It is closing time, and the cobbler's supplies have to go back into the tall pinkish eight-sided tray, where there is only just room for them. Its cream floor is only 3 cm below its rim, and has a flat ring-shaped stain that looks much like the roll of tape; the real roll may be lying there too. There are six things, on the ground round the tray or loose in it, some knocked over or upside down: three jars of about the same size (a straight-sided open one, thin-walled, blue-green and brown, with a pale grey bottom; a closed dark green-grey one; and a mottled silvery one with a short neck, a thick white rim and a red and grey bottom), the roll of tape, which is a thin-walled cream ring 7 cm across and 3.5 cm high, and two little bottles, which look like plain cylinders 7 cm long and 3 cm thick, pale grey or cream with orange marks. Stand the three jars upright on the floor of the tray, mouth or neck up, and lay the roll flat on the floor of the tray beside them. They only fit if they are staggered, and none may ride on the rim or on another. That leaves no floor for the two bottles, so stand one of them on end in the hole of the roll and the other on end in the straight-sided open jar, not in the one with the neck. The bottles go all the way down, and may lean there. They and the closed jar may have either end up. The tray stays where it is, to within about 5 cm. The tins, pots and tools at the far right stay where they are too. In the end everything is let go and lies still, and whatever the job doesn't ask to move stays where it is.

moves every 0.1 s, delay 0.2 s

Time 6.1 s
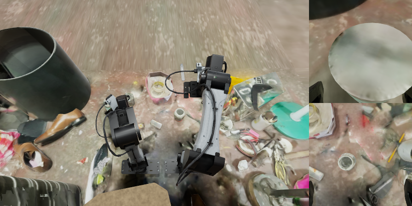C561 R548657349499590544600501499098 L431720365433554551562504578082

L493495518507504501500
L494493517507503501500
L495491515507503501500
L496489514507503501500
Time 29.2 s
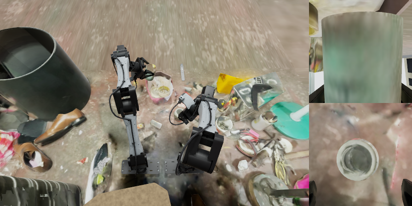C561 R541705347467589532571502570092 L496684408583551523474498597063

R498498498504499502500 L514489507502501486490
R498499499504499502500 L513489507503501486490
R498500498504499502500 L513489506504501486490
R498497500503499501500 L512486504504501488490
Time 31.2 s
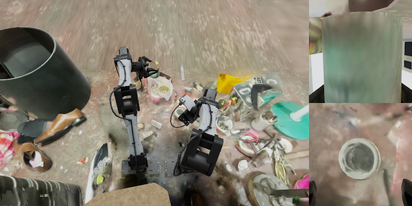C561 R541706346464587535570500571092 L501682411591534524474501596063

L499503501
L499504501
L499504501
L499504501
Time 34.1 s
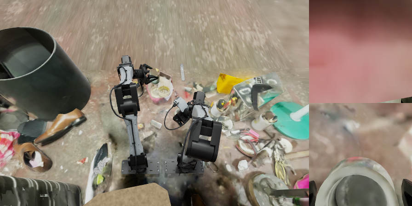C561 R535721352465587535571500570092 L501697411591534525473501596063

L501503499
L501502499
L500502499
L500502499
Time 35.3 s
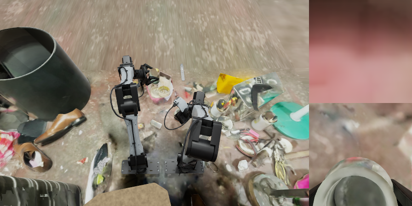C561 R535721352465587535571500570065 L502699411590536525473501596072

R500500500500500500486 L497496501
L498496501
R500490500 L497483500
R500480500 L495470499
R501464502 L491459494501500500500
R502448507 L486454489501500502500
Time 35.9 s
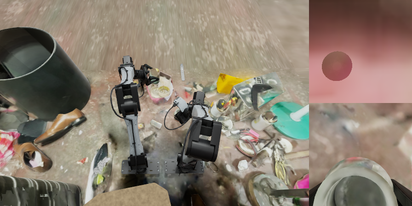C561 R535721351465587534571502570065 L502697411590536524473502596072

R503441515504499499490 L481464474499499505494
R502443516504499500490 L479473463498499507494
R501455510 L480482460498499508500
R499462510 L481495459497499510495
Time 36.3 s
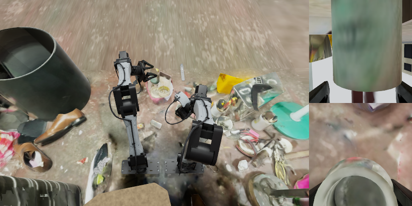C561 R536706356466587535571500570065 L498686407589538525473500596067

R497465513 L481506458497499511495
R496464518 L480512456496498513500
R494466523 L479513457497498514500
R493468525 L479513459498498515500
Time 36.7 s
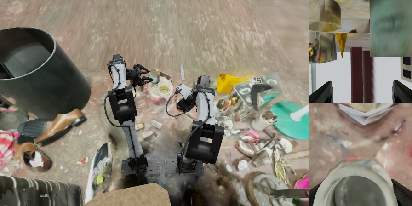C561 R536697360465587534570500571065 L492686393585546525471501596062

R493470526 L479515459498499515500
R492473528 L480518460497499515493
R491474530 L480520461497499515493
R490476532 L480521460497499515500
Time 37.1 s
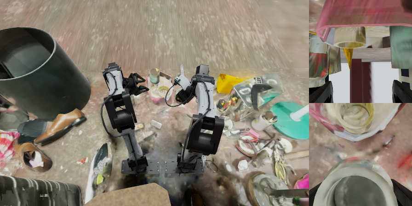C561 R534689369464587533569501572065 L486689380578557526469500595059

R489478533502502501490 L480522461497499515500
R489480533502503501490 L479522462497498515500
R489482533502503501490 L479523463497499514500
R488484535502502500490 L479524463497499514500
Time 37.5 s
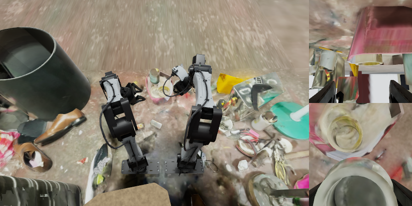C561 R531685379464587533569501572065 L481695367571566524467501594056

R487486536502502500490 L479525463497499514500
R487487535503502500490 L480525463496499514500
R487490533503502501490 L480525463496500513500
R487492532502503501490 L479525464496500513500
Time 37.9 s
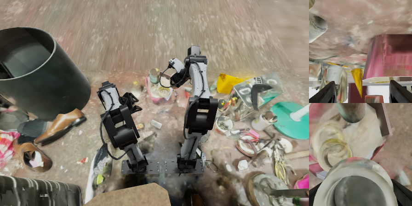C561 R527684390464588533569501572065 L476702355563574523464501593056

R487493533503503501490 L480526463496500512500
R491492524503502501490 L485519474497501509500
R491494517503502500490 L486517477497501508500
R492494514503502500490 L487516480498501508500
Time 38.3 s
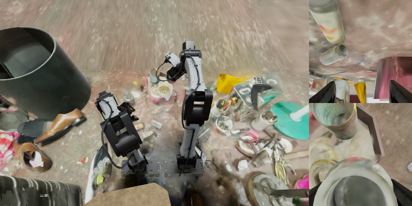C561 R523686400464588532569502572065 L472709344556580522462501593056

R492494515504502500490 L488517478497501507500
R492494515504501501490 L489514480497501507500
R494493515504502501490 L490512484498501506500
R496490514505502501490 L492509488498501505500
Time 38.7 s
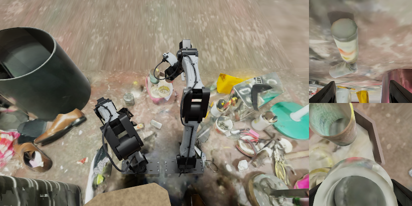C561 R521688401465588531570503572065 L469713338552583520462501593056

R496490511506502501490 L493508490498501504500
R495490509506501501490 L494508491498501504500
R495492509506501501490 L495509490498500504500
R494494507505501500490 L495510489497500504500
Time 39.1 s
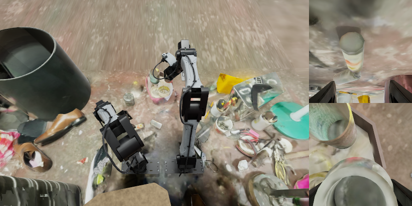C561 R520689403465588531570503571065 L467715336550584520463500593056

R494496506505501500490 L495509490497500504500
R495495506505501500490 L494508491498500504500
R497492507505501501490 L495506493498500503500
R499487508506501501490 L496504494498501503500
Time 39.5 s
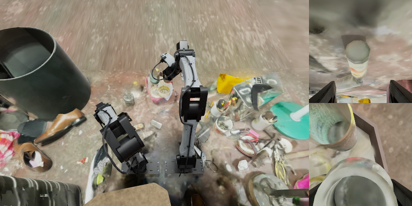C561 R519692403465589530570503572065 L467717334548585519462500593056

R499486508506502501490 L496503495498501502500
R499486508506502501490 L497503495
R499486507506501501490 L497503496
R499487506505501501490 L497503496
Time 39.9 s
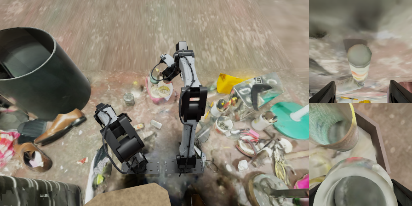C561 R518692403465588531570503571065 L467718334548586519462500593056

R499488504504500500490 L498502496
R499489502503500500490 L498502497
R500490501503500500490 L499501498
R500490501503500500490 L500501498
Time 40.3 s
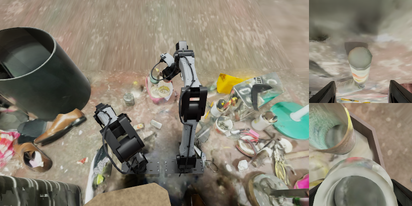C561 R518691405465588533571502571065 L466718333546587519463500593056

R500491501
R500494500
hold
hold
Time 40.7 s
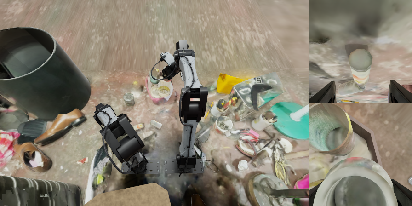C561 R518689405465587535571500571065 L465718333546587518463500593056

hold
hold
hold
hold
hold
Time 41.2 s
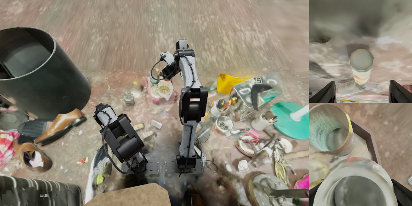C561 R518689405465587535571500571065 L466718333547587518463501593056

hold
R497506499 L502504501
R494511498 L503508502
R492516496 L505513502
R492520494 L505517504
R494520496 L504518506
R496519498 L503518508503500502500
R498513499 L501512508503500502500
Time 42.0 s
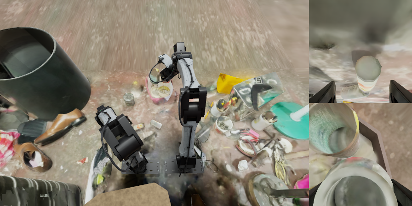C561 R515694404465587534570500571065 L467723331548586516463503593056

R499512500 L501509509503499502500
R499510500 L500507509503499502500
R499511499 L502508507
R499511497 L502507505
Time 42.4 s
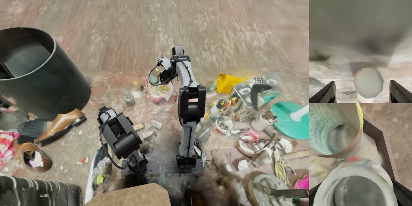C561 R515697404465587535570500571065 L468726332547587517464501593056

R500511497 L502506505
R500511497 L502505506
R500511498 L502505506
R501509498 L502504505
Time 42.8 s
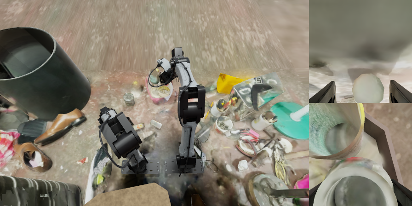C561 R514700404465587535570500571065 L468728332546587517464501593056

R500507497 L502503504
R501506497 L501502504
R501506496 L502501504
R501505496 L502501504
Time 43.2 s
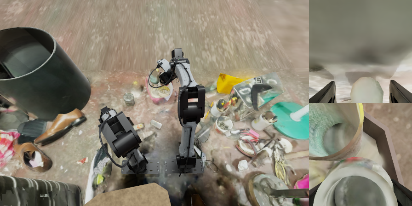C561 R514701404465586536570499571065 L468729333546587517464501593056

R501505496 L502501504
R501504496 L501501503
R500502498 L501500502
hold
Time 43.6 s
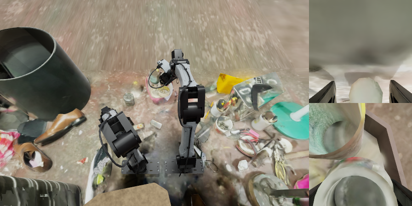C561 R514702404465587535570500571065 L468729333546587518463500593056

hold
hold
hold
hold
